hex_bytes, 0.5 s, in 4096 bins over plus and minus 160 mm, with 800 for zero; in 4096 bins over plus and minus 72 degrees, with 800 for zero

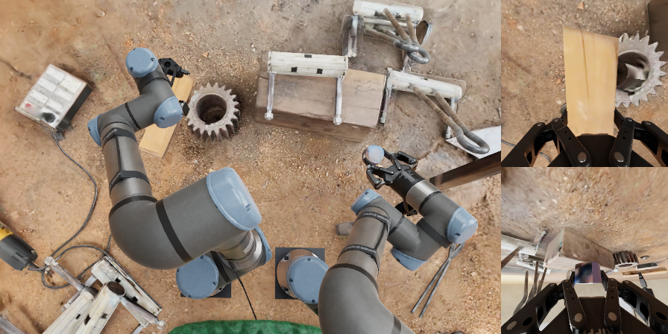R 356 1009 257, -40 59 70, -87 0 -49, 56. L -275 1086 434, 0 100 -1, 94 0 -35, 85. Camera 1235, -1 98 22, 100 1 0

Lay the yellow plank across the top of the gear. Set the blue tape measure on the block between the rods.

40899AD278DE7FF891A36A10AFC81F800800800429
